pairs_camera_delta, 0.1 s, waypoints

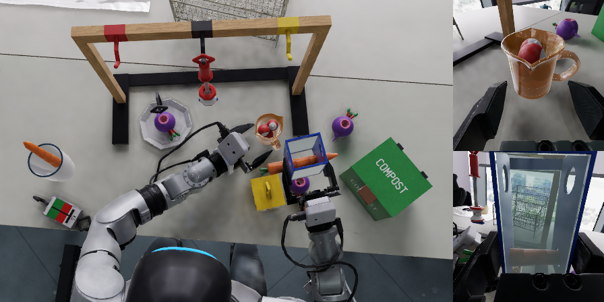R 142 15 781, -23 -97 6, 97 -23 -6, 60. L 72 -25 938, 80 -47 37, 56 81 -19, 65. Camera 927, 0 -25 -97

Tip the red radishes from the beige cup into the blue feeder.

R: position x=+0 y=+0 z=-1 rotation rx=+0.1 ry=-0.1 rz=+0.1 grip=-41 | L: position x=+0 y=-6 z=+1 rotation rx=-0.1 ry=+0.2 rz=-0.3 grip=-1
